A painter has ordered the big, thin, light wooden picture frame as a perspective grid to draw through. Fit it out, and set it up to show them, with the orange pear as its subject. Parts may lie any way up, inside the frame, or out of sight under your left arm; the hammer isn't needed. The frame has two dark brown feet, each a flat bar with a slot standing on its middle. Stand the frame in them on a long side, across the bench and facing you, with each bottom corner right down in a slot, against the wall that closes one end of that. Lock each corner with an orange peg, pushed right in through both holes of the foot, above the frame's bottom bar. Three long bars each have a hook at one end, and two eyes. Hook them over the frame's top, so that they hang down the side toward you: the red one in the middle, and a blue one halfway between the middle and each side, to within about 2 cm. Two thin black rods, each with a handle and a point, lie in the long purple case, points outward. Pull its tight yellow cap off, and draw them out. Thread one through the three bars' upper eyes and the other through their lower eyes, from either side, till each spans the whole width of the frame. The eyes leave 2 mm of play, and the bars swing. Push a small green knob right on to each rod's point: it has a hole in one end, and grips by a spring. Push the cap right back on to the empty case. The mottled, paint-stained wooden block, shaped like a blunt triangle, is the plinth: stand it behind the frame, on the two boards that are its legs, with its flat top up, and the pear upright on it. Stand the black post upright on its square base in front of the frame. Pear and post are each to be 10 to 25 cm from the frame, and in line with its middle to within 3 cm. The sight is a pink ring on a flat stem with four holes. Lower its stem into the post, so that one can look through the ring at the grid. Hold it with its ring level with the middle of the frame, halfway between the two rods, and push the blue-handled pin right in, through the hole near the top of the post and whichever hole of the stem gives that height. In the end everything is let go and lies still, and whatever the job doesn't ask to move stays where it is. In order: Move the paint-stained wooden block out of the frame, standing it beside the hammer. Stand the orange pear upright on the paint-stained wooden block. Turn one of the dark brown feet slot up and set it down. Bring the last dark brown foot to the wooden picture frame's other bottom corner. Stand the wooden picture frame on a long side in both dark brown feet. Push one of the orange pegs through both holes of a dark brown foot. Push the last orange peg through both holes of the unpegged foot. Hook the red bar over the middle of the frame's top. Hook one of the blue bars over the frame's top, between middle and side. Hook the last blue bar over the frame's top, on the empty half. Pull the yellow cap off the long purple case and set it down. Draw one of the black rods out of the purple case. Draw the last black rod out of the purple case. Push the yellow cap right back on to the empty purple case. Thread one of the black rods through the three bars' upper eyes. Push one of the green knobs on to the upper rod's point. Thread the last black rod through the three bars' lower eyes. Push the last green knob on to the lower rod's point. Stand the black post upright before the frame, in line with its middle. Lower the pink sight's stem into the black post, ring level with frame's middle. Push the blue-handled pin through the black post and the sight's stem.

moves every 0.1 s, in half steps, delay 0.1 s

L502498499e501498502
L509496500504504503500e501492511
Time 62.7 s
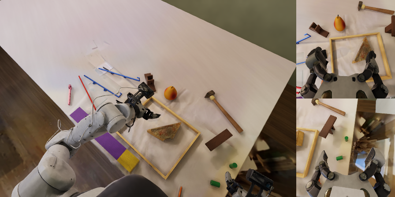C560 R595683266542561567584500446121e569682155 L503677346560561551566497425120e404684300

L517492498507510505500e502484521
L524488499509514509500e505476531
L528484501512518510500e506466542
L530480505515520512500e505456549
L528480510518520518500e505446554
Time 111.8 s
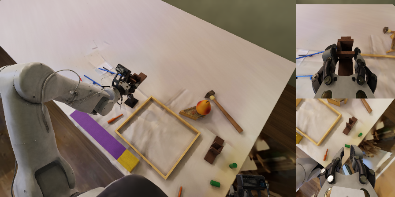C560 R574667261502574567600499498018e581636143 L482678387556534576580500441048e422586314

R370494550493458495500
R369504548491458496500
R372522544491458496500
R375534545492460497500
R377552542488462499500
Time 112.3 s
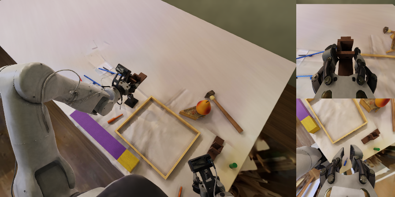C560 R539670273480580557593496537018e590636172 L482678387556534576580500441048e422586314

R381560540488462499500
R387572539489464497500
R391578537490464498500
R396580534490466498500
R402580533490470498500
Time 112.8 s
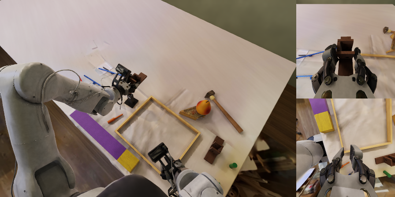C560 R511687283466584542576498565018e587641200 L482678387556534576580500441048e422586314

R417574527493476499500
R432570524493482499500
R456564519496490500500
R472560515
R487546509
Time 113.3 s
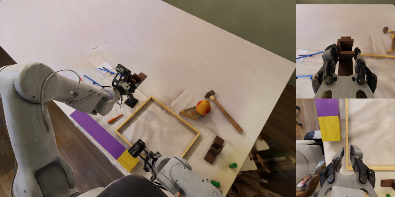C560 R497702289462586534566500575018e580647215 L482678387556534576580500441048e422586314

R489534506
R496516505
R497508499
hold
hold
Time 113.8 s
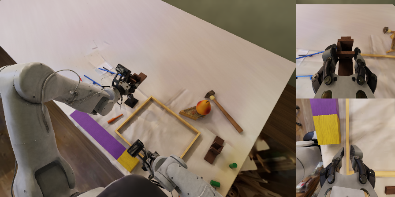C560 R496707290462586533566501575018e578651217 L482678387556534576580500441048e422586314

R496514505
R493528508
R490538507
R489540508
R490534507
R492530506
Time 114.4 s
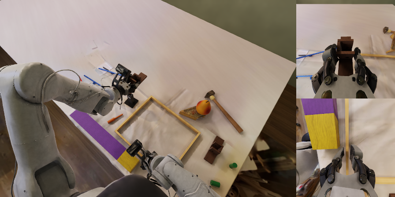C560 R494714292462586534566500575018e576653218 L482678387556534576580500441048e422586314

R496522505
R495518503499500498500
R496508502
hold
hold
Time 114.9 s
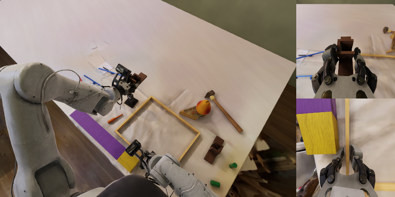C560 R492718293462586533566500575018e575655220 L482678387556534576580500441048e422586314

hold
R502502499500500500482
R502502499500500500482
R500502500500500500492
R500502500500500500492
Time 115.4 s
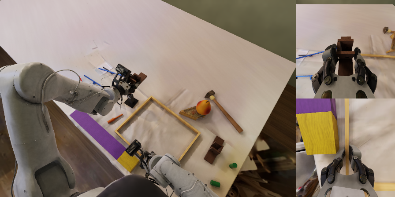C560 R493718293462586533566500575009e575655219 L482678387556534576580500441048e422586314

R500502500500500500492
R500486500
R500468500
R508442494
R517422493
R533436481
R545458470
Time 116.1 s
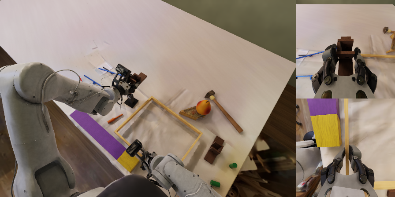C560 R495708290462587532566501575010e577652218 L482678387556534576580500441048e422586314

R538500473
R522526486
R507540492
R500540496
R498532501
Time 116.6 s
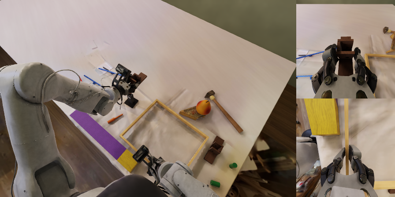C560 R501712285462586533566500575009e581653210 L482678387556534576580500441048e422586314

R499526503
R498518501
R498514501
R498506501
hold
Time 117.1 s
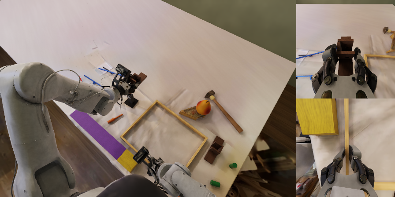C560 R501718285462586533566500575010e581656210 L482678387556534576580500441048e422586314

hold
hold
R500500500500500500516
R500500500500500500516
R500500500500500500514
hold
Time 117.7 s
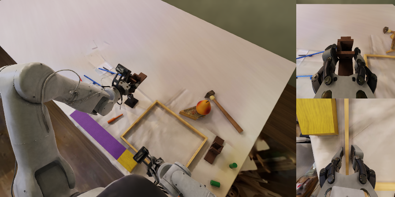C560 R501718285462586533566500575023e581656209 L482678387556534576580500441048e422586314

hold
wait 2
R505482497
R510464493
R500434473489500497500
R488416455479500495500
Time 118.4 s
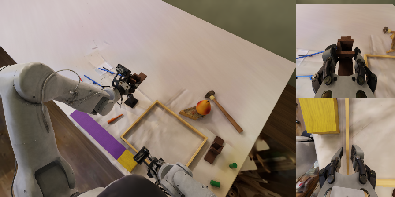C560 R502712281463588529567504574025e580652212 L482678387556534576580500441048e422586314

R483422477473498478500
R490444503466496461500
R499466532472494456500e422396615
R509484547482496457500e418398593
R520512539489498465500
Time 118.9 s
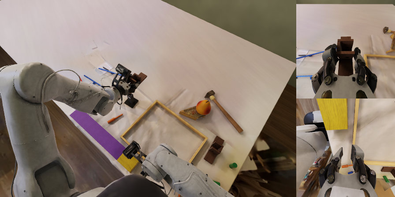C560 R499701280486599505567506574025e571638228 L482678387556534576580500441048e422586314

R513532525492498477500
R508536511496498488500e472474519
R502528504e484468508
R508512503
R505502502
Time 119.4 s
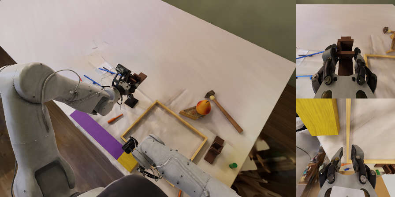C560 R501708284499600500566500575025e561630236 L482678387556534576580500441048e422586314

hold
hold
R501512502
R501524502
R502536499e489488506
R501538497e488482506
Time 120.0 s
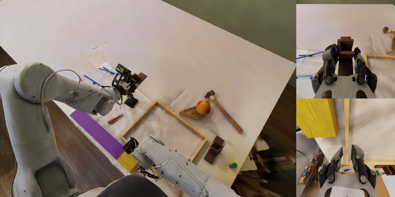C560 R501712284498600500566501575025e561630237 L482678387556534576580500441048e422586314

R509530500
R505526502
R501520502
R499516498e489488506
R500510500e491484505
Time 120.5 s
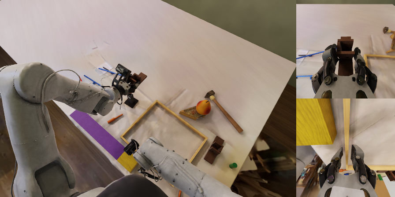C560 R501718285499600500566500575025e559629238 L482678387556534576580500441048e422586314

R505502502
hold
hold
hold
R503498501500502500475
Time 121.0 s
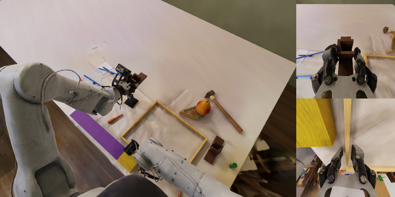C560 R502719285500600500566500575025e558627238 L482678387556534576580500441048e422586314

R500498500500502500475
R500500500500500500486
R500500500500500500491
R500500500500500500491
R500500500500500500491
R500480500
R500462500
